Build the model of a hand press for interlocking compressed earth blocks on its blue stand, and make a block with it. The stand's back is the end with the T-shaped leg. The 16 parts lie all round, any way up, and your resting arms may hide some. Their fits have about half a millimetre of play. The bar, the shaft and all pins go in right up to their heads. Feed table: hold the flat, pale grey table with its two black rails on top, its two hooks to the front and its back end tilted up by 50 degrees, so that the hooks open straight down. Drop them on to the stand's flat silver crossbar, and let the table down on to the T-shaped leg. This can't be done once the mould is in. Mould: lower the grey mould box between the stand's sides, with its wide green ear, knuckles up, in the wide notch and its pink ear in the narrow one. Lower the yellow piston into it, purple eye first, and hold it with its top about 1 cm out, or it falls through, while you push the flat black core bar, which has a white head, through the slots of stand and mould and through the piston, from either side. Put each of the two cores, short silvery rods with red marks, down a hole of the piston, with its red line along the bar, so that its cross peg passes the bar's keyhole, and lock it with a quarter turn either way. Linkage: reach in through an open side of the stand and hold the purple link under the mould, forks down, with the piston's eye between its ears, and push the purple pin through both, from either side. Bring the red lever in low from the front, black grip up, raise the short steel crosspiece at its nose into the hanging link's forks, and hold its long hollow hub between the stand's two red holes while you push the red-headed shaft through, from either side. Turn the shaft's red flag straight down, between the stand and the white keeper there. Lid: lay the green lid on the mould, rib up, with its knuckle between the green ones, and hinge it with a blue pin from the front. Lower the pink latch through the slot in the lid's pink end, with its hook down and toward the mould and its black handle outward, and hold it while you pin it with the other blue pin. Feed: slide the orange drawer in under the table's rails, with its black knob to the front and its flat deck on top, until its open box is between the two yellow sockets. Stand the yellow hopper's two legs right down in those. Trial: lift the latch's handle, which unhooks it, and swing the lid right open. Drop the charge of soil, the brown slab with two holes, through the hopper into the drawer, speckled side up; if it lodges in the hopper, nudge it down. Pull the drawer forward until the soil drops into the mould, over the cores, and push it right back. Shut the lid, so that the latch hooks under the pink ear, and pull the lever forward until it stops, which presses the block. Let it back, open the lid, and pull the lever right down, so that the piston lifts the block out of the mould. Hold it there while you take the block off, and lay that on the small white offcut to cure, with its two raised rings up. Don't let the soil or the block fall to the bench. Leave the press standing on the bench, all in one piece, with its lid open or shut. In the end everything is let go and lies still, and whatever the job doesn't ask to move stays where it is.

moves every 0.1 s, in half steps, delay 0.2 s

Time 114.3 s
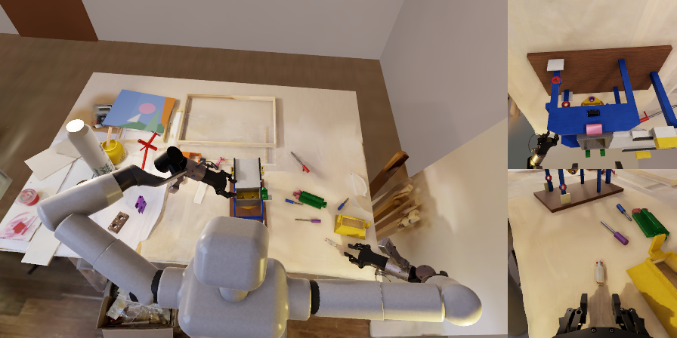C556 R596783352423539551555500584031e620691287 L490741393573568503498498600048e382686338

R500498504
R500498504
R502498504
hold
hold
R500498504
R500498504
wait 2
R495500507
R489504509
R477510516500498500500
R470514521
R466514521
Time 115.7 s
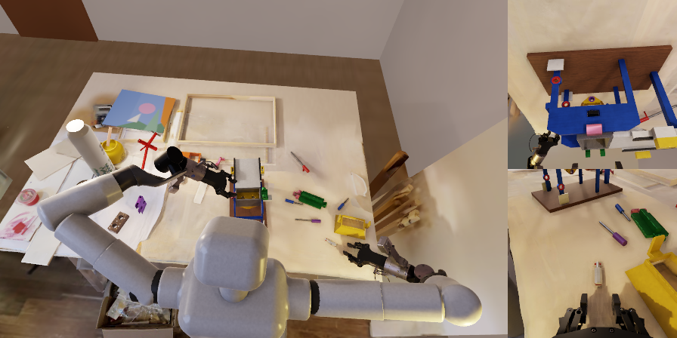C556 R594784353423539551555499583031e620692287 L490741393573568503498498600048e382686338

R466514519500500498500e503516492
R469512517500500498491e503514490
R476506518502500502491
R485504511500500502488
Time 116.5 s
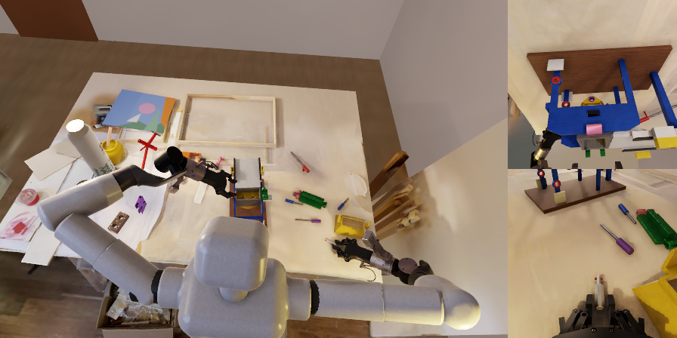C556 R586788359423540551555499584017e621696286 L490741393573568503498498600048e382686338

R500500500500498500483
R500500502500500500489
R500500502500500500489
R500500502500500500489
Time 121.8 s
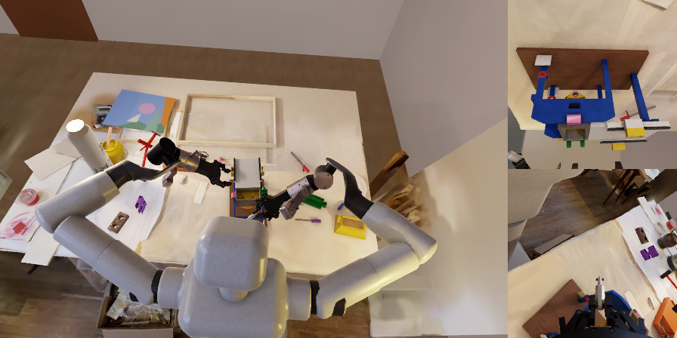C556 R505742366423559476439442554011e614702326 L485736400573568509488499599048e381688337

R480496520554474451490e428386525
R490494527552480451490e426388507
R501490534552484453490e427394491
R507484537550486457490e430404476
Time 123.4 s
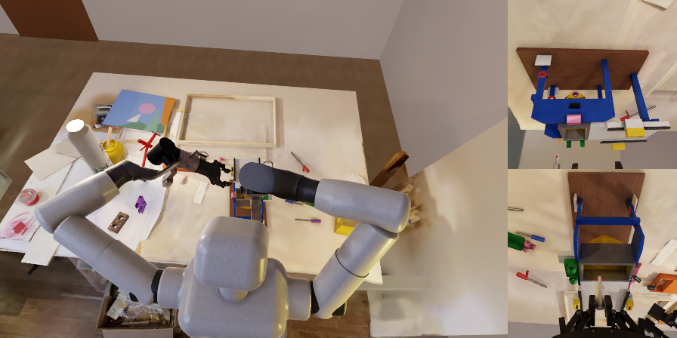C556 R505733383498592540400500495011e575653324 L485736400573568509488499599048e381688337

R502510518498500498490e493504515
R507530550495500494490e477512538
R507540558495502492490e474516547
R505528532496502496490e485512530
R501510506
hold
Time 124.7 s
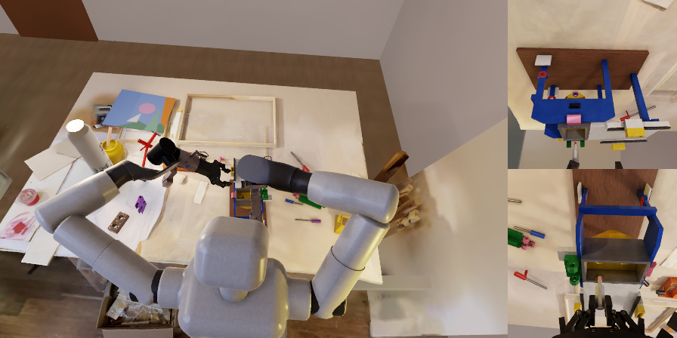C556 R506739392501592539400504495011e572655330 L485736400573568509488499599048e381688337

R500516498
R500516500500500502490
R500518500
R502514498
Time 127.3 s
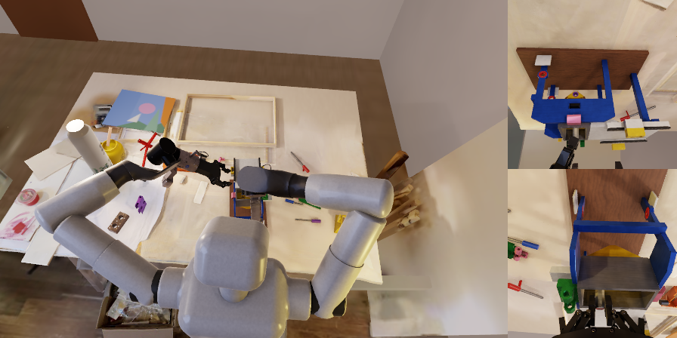C556 R506750392500592539400503495011e571657334 L485736400573568509488499599048e381688337

R500512500
R500510500
R500510500
R500506500
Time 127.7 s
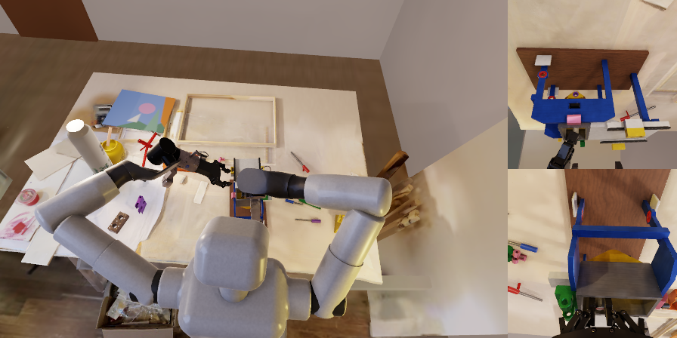C556 R506752392500592539400503495011e571658335 L485736400573568509488499599048e381688337

hold
R500500500
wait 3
R500500500500496500490
R500500500500492500490
R500500500500482500490
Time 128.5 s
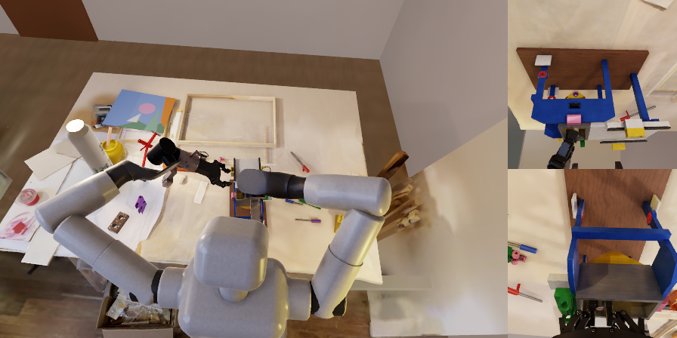C556 R506753392500592539400503494011e571658335 L485736400573568509488499599048e381688337

R500500500500474500490
R502500500500468500490
R502500500500466502490
R502500500500466502490
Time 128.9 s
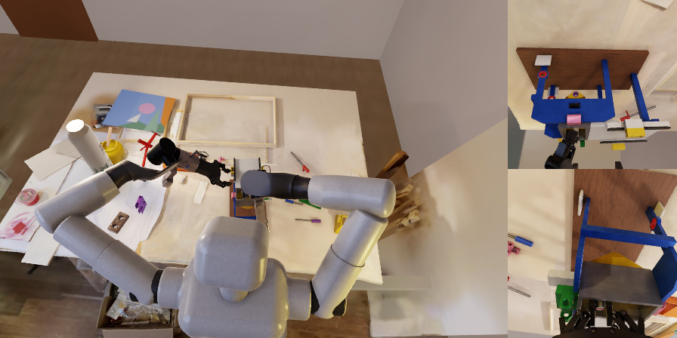C556 R506753392496592539402504482011e573659335 L485736400573568509488499599048e381688337

R500500500500466502490
R500500500500466500490
R500500500498468500490
R500500500498468502490
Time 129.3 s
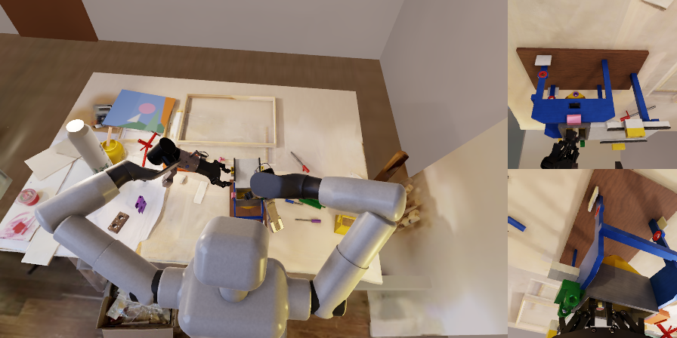C556 R506753391485592537411504454011e581662334 L485736400573568509488499599048e381688337

R500500500498466502490
R500500500498466502490
R500500500498466502490
R500500500498466502490
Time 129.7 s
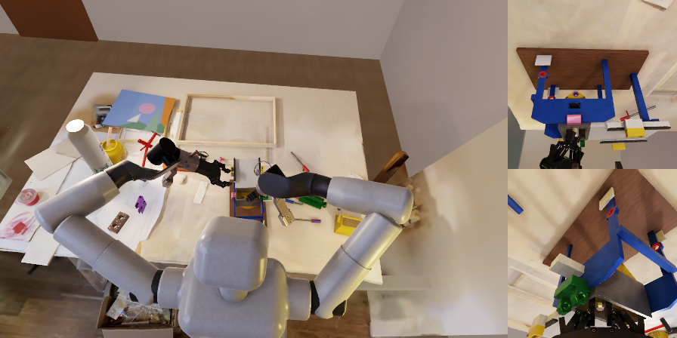C556 R506753391477592532425504433011e588668336 L485736400573568509488499599048e381688337

R500500500498468502490
R500500500498468500490
R500500500500466500490e508514503
R500500500498466502490e502500498
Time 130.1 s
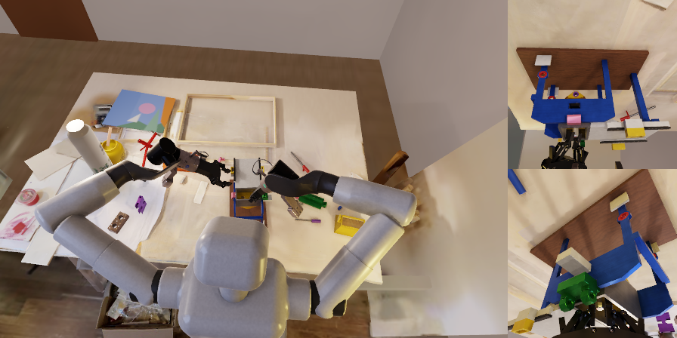C556 R506753391470592525445504417011e593676338 L485736400573568509488499599048e381688337

R500500500498466502490
R500500502500466500490
R500500500500468500490
R500500500498468500490e484480499
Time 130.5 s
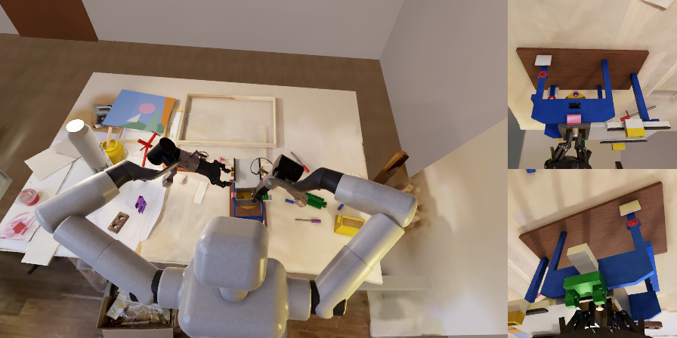C556 R506753391464592516468504405011e594677339 L485736400573568509488499599048e381688337

R500500502498466500490e480478500
R500500502500468500490
R500500502500470500490
R498500500500480500490
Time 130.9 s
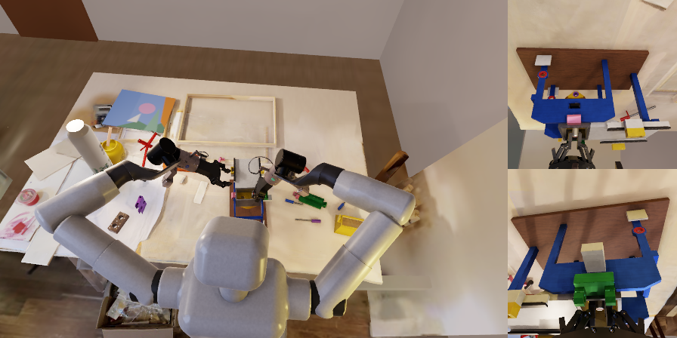C556 R506753392461592506492503400011e592675339 L485736400573568509488499599048e381688337

R498500500500488500490
R498500500500494500490
hold
hold
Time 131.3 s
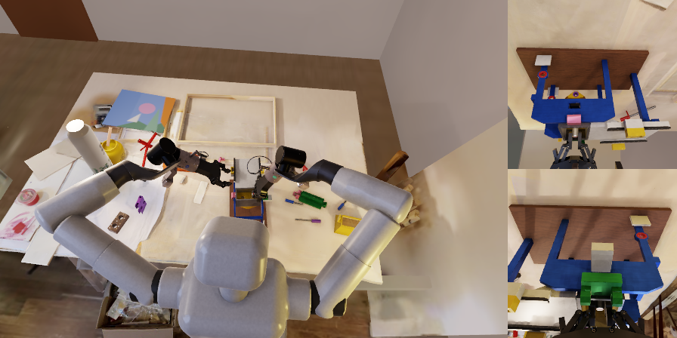C556 R506753392461592501505504400011e590675340 L485736400573568509488499599048e381688337

hold
R500500500500500500514
R500500500500500500511
R500500500500500500509
hold
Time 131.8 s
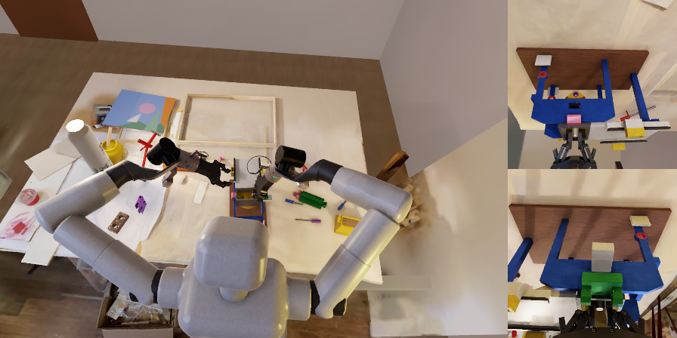C556 R506753392461592501506503400016e590675340 L485736400573568509488499599048e381688337

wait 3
R500494500
R500488500
R502468502
R504454502
R510442503
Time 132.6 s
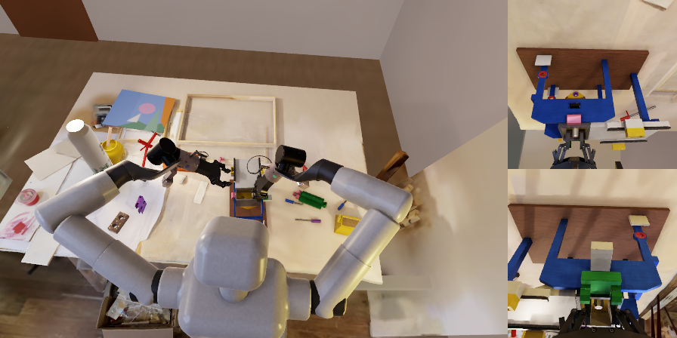C556 R506752391461592500506503400021e590674340 L485736400573568509488499599048e381688337

R518436502
R516448505
R512462505
R506480503
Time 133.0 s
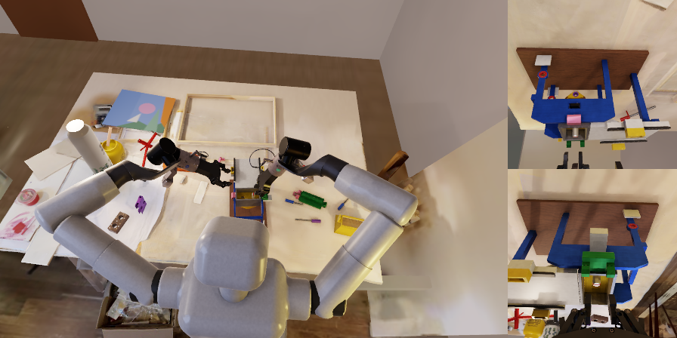C556 R509742391461592500506502400021e590671337 L485736400573568509488499599048e381688337

R504490504
R502496502
R500496502e497492494
hold
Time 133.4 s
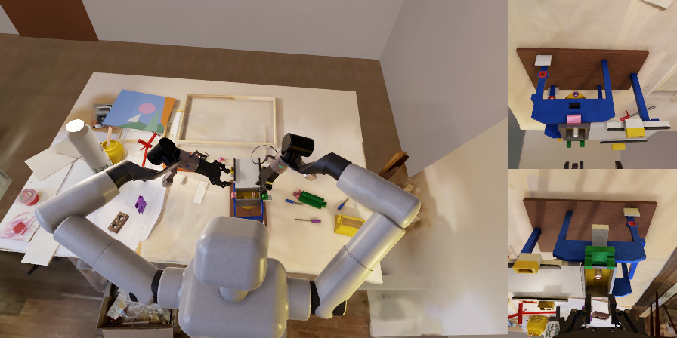C556 R510739391461592500506503400021e590670335 L485736400573568509488499599048e381688337

hold
hold
hold
hold
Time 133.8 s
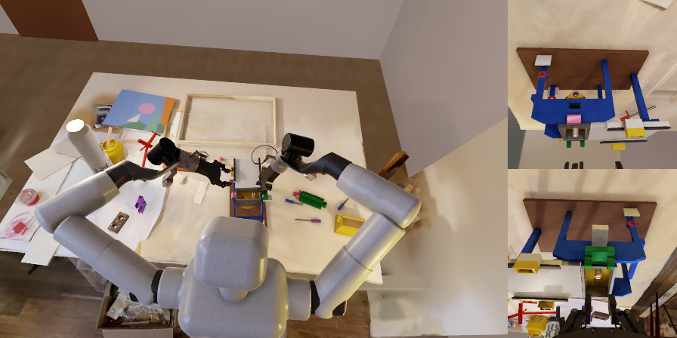C556 R510738391461592501506503400021e590669335 L485736400573568509488499599048e381688337

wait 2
L495504511498496500500e502500502
L484518540492480501500e505500508
L461540578482460504500e509500515
L433566601475444510500e514500521
L404590609471434517500e516500525
L379608599468430521500e518502526
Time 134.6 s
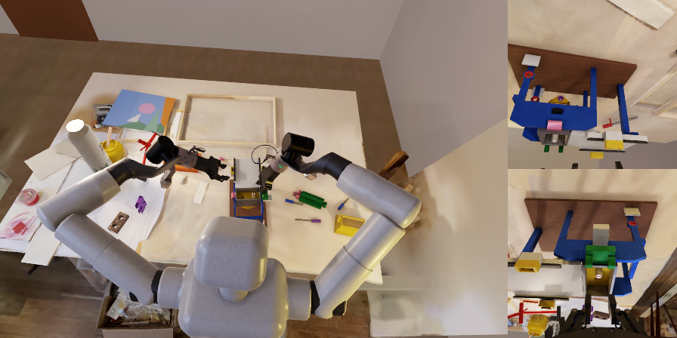C556 R510738392461592501506503400021e590669335 L479740411569570518469506595048e382688339

L359618581464432527500e521504528
L348616554465438531500e521506530
L354604529467446533500e518506526
L370586508471456531500e516506523
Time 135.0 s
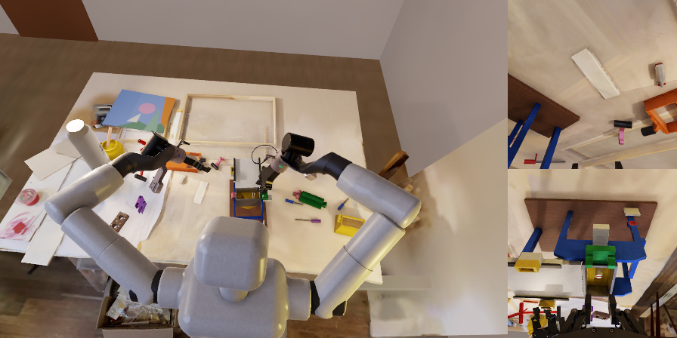C556 R510738392461592501506503400021e590669335 L454761429545585528427517566048e386688343

L401562497476468524500e514506519
L439536495485482513500e509504511
L476516498494494505500e505502506
L494504499
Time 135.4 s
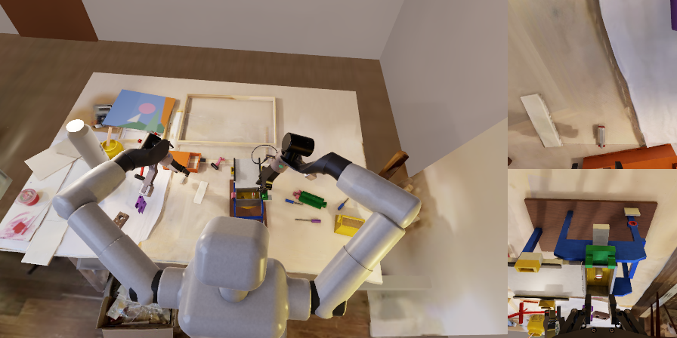C556 R510738392461592501506503400021e590669335 L431776431521596521409511540048e388689347

hold
hold
hold
L502508502500500502485
L502514504500500502485
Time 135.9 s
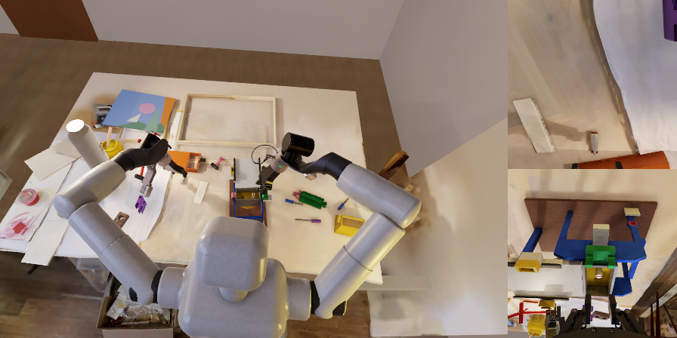C556 R510738392461592501506503400021e590669335 L429777431520596520408511538048e389690348

L506524503498500500489
L507530505e499530512
L507530505e497532512
L507530505
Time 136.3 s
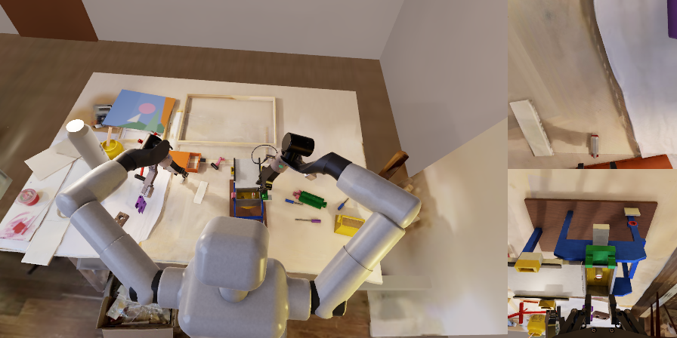C556 R510738392461592501506503400021e590669335 L429779431519596520408510538033e389690349

L505530506
L507526505
L507524505500502500490
L507524507500502500490
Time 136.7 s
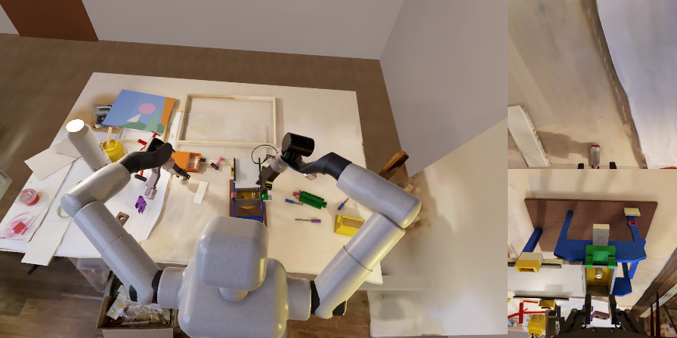C556 R510738392461592501506503400021e590669335 L431786432519596519408511538033e390695351

L505520506500500500488
L504514504500500500493e498518504
L502506502500500500495e496514502
hold
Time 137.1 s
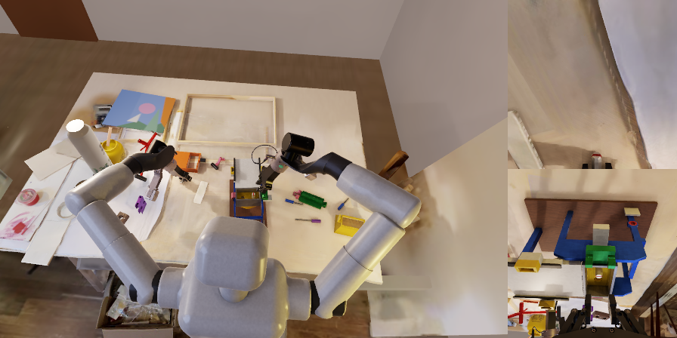C556 R510738392461592501506503400021e590669335 L432790433519596519408511539021e391697353

L498500500500500500482
L498500500500500500483
L498500500500500500489
L498500502500500500489
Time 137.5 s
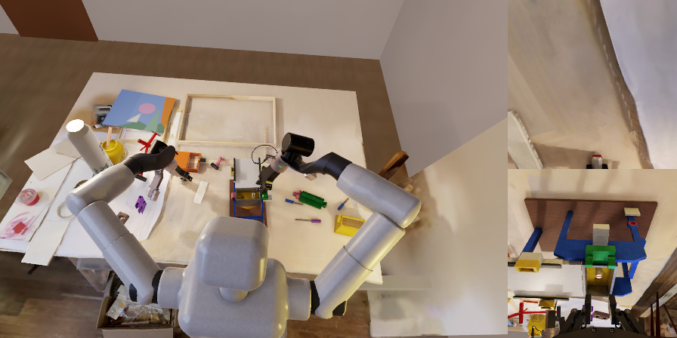C556 R510738392461592501506503400021e590669335 L432790433519596519409511539012e391698353

L498500502500498500489
L498498500
L500494500
L502480500
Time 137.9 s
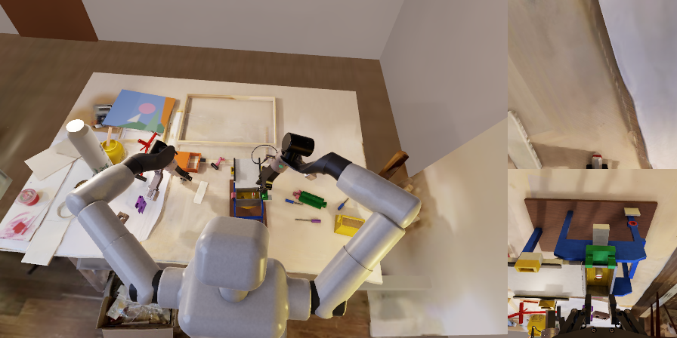C556 R510738392461592501506503400021e590669335 L432790433519596519408510539012e391698353

L502468502
L502448502
L502436502
L502428504
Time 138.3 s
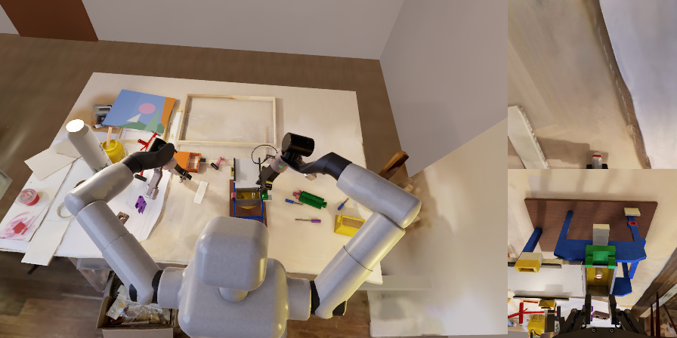C556 R510738392461592501506503400021e590669335 L432786433519597518408510538012e390696352

L500430504
L500446504
L501462506
L500482504
